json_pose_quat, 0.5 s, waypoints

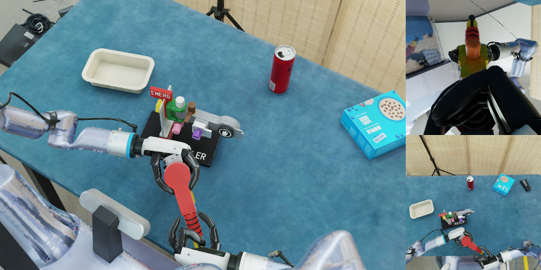R 225 -37 150, 68 66 -33, -73 67 -16, 39, tips -24 92 117, -43 121 140, -31 76 72, -48 78 65, -63 79 55. L 263 9 170, -66 -75 1, 74 -65 18, 31, tips 10 94 115, 31 118 140, 28 79 84, 44 75 72, 59 76 62. Camera -125 -304 1135, 46 31 -83, 55 -83 0
{"right": {"position": [0.225, -0.037, 0.150], "rotation": [0.553, -0.371, 0.726, 0.171], "gripper": 0.039, "thumb": [-0.024, 0.092, 0.117], "index": [-0.043, 0.121, 0.140], "middle": [-0.031, 0.076, 0.072], "ring": [-0.048, 0.078, 0.065], "little": [-0.063, 0.079, 0.055]}, "left": {"position": [0.263, 0.009, 0.170], "rotation": [0.350, 0.666, 0.233, -0.616], "gripper": 0.031, "thumb": [0.010, 0.094, 0.115], "index": [0.031, 0.118, 0.140], "middle": [0.028, 0.079, 0.084], "ring": [0.044, 0.075, 0.072], "little": [0.059, 0.076, 0.062]}}

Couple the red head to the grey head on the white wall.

{"right": {"position": [0.244, -0.018, 0.142], "rotation": [0.557, -0.372, 0.722, 0.173], "gripper": 0.046, "thumb": [-0.024, 0.092, 0.116]}, "left": {"position": [0.263, 0.009, 0.169], "rotation": [0.350, 0.666, 0.233, -0.617], "gripper": 0.000, "thumb": [0.010, 0.093, 0.116]}}
